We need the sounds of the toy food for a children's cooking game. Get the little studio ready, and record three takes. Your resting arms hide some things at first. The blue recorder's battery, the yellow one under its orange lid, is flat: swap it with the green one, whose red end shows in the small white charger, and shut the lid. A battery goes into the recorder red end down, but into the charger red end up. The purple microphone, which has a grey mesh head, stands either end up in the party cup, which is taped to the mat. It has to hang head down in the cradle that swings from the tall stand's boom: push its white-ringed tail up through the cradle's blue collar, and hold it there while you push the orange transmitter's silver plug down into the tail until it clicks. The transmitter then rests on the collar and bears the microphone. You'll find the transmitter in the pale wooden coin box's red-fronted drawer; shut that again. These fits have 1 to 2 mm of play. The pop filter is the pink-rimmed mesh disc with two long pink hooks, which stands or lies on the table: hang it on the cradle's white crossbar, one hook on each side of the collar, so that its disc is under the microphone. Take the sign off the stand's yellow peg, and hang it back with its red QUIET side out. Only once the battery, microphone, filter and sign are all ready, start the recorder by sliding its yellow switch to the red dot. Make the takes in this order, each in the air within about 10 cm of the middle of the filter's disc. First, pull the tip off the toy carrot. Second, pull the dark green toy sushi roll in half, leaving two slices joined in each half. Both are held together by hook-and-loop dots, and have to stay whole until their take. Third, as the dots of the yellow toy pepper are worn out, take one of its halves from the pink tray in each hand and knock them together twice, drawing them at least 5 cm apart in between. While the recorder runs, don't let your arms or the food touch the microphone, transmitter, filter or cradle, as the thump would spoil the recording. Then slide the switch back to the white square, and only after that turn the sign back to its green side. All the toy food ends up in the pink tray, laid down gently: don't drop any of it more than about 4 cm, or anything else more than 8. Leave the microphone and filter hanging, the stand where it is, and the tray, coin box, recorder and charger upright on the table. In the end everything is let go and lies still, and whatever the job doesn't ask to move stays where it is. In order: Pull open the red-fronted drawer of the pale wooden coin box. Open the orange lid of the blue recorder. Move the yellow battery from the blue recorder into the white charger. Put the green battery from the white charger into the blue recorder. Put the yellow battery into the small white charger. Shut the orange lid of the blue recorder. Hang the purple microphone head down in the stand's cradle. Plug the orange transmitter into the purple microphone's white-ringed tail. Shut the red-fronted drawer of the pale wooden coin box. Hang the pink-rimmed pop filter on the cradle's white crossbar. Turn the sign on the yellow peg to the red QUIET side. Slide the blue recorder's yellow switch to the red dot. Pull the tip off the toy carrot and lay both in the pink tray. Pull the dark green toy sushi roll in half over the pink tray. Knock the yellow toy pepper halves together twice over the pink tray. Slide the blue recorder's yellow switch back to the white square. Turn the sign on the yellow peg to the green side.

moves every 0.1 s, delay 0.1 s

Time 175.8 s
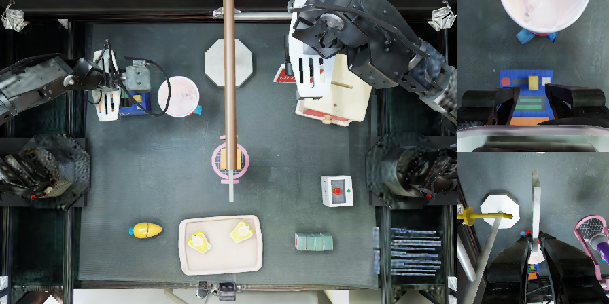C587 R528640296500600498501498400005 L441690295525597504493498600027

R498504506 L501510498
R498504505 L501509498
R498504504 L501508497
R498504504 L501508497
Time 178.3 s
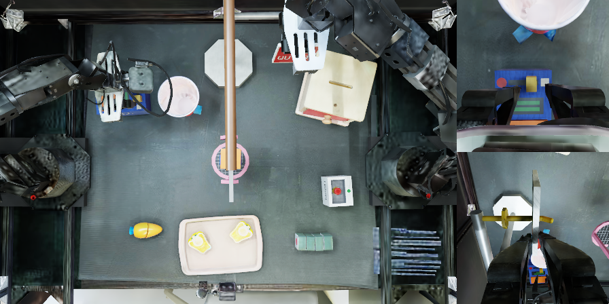C587 R528644307502600500504500400005 L441693294524597501493501600027

hold
hold
hold
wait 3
R500500500500500499523
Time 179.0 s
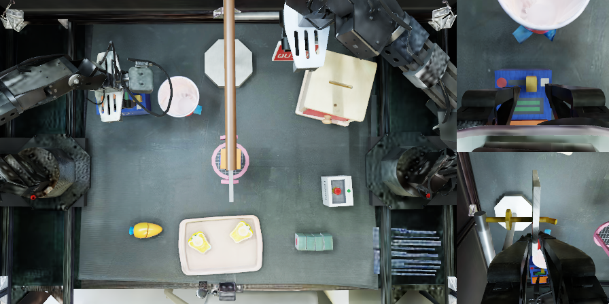C587 R528644308501600500504500400005 L441693294524597501493501600027

R500500500500500499523
R500500500500500500517
hold
hold
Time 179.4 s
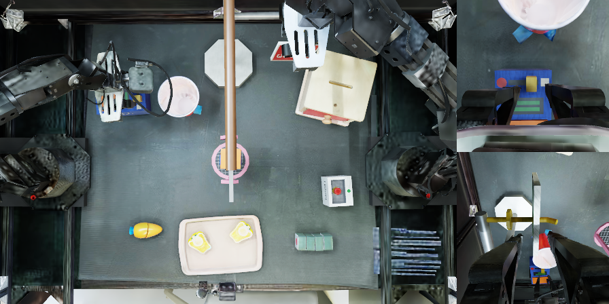C587 R528644308502600500504500400027 L441693294524597501493501600027

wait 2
R502484497
R504467494
R514472484
R523486476
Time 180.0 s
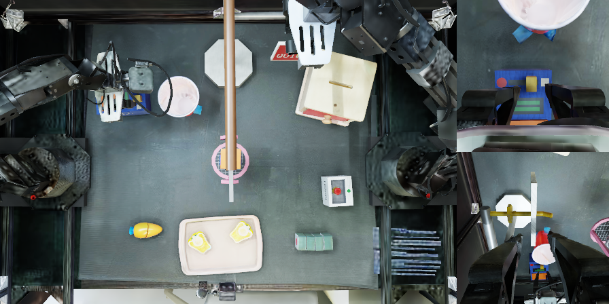C587 R529638307502600500504500400027 L441693294524597501493501600027

R527492472
R528494468
R528496466
R524498470
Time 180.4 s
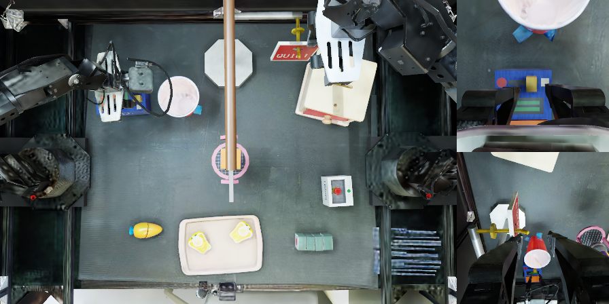C587 R539635299502600500504500400027 L441693294524597501493501600027

R514499481
R505501490
R501502495500477499500
R500501496500454498500
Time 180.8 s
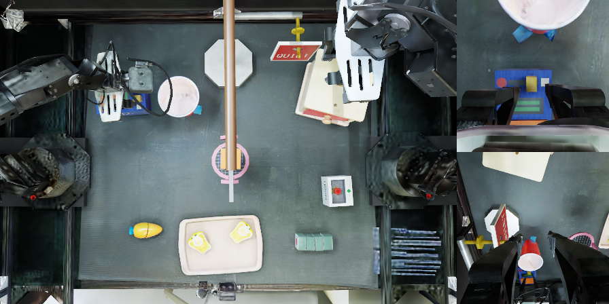C587 R543635294501600500508500400027 L441693294524597501493501600027

R500500497500441498500
R500501497499439498500
R499501498499439498500
R498501500500439499500
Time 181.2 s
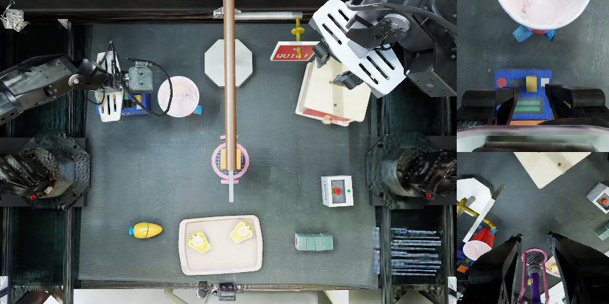C587 R543635293503600501573499431027 L441693294524597501493501600027

R498500501500439499500
R498500501500439499500
R497501501500440499500
R497501501499440499500
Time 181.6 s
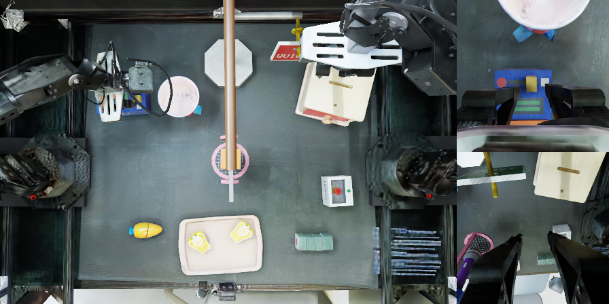C587 R542635291502600503600498505027 L441693294524597501493501600027

R495510495504458504500
R493517488508477511500
R493521482511486516505
R493521480511487518505
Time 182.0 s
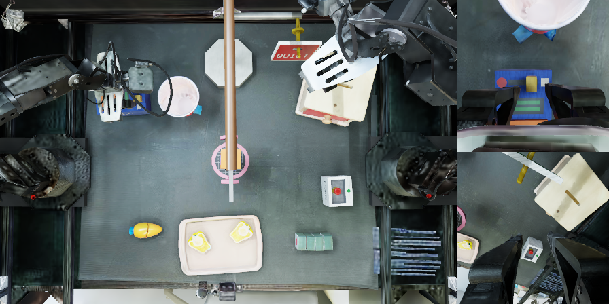C587 R541639289493599508587502550028 L441693294524597501493501600027

R493522481511487518505
R494523481511488517500
R493523481511488518500
R493523481511488518500
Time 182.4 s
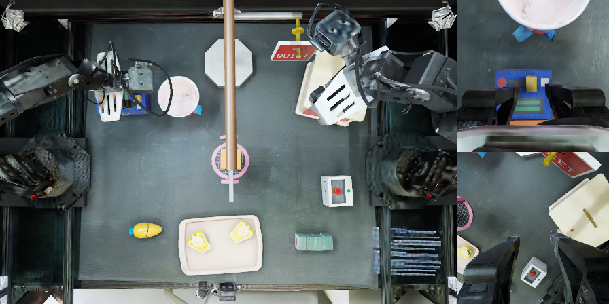C587 R540646283470594519577512563033 L441693294524597501493501600027

R492523481511488518505
R492524480511488517505
R492525481511488517505
R492525480510487517500
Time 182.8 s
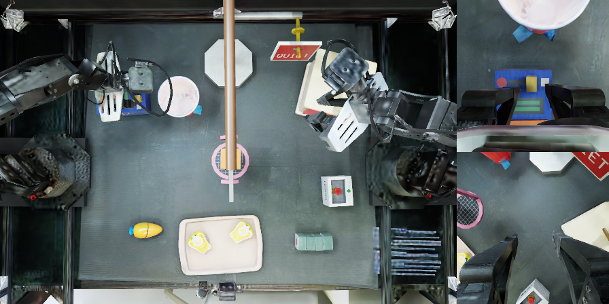C587 R538653277448582525565518574038 L441693294524597501493501600027

R491525480510487517500
R489526479510488517500
R487529478509487517505
R485532476510486516505
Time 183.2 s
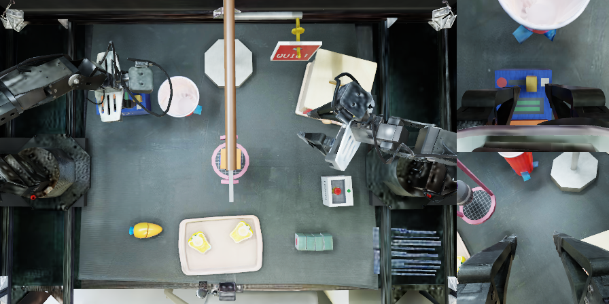C587 R536661270429565526549519585040 L441693294524597501493501600027

R484533477509487515518
R482534474509487513516
R487526481506491508509
R487526481506491508500
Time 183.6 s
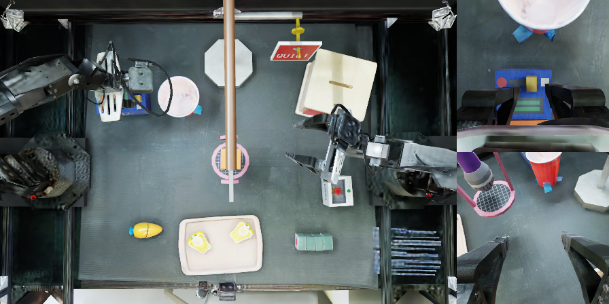C587 R531670263415548521532516594059 L441693294524597501493501600027

R484529478506490509500
R485527478506491508500
R486528478507490508500
R485529478506490508500
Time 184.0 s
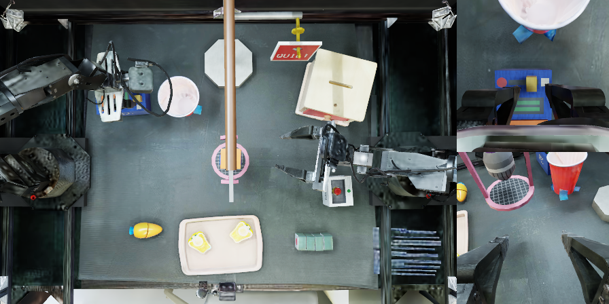C587 R526678257408536515520510597059 L441693294524597501493501600027

R486529478506491507500
R491521483504493505500
R493516485503495505500
R494516488503496504500
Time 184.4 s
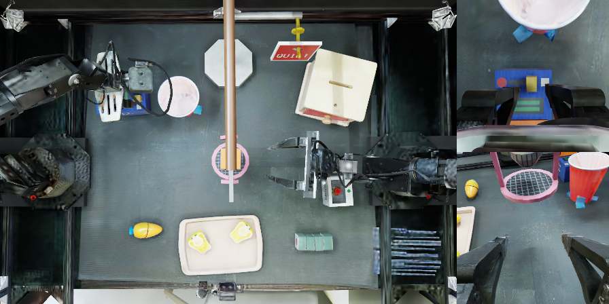C587 R521685251404527509510505599059 L441693294524597501493501600027

R494515487503496504500
R494512489503496504500
R494509491502497504500
R495507491502497503500
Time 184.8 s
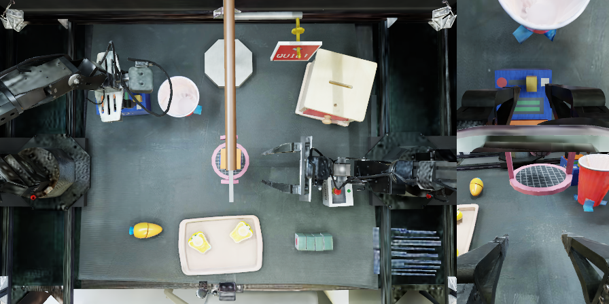C587 R518689248403522506506501600059 L441693294524597501493501600027

R495507491502497503500
R495507491501497503500
R495506492501497503500
R497505494501498502500
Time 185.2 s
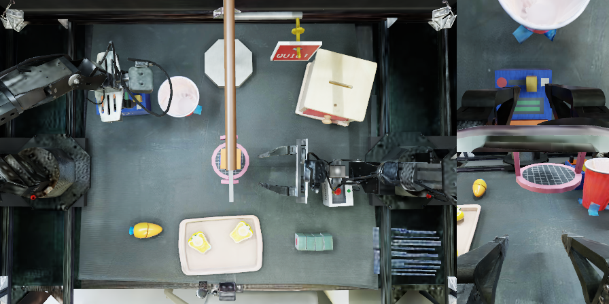C587 R517691246402518504504499600059 L441693294524597501493501600027

R499504494
R501503495
R501502496
R501502497
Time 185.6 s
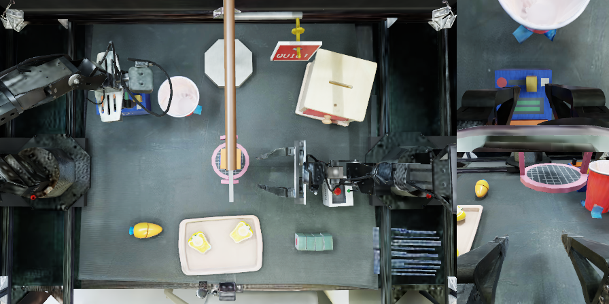C587 R516692245401517503503498600059 L441693294524597501493501600027

R501502497
R501502497
R501502498
R501501499
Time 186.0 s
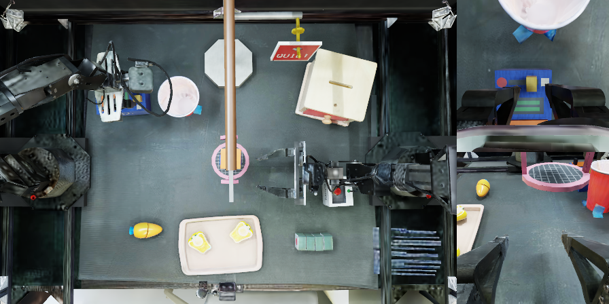C587 R516692244401517503502498600059 L441693294524597501493501600027

hold
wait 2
L498511498
L497521497498500501500
L497524499
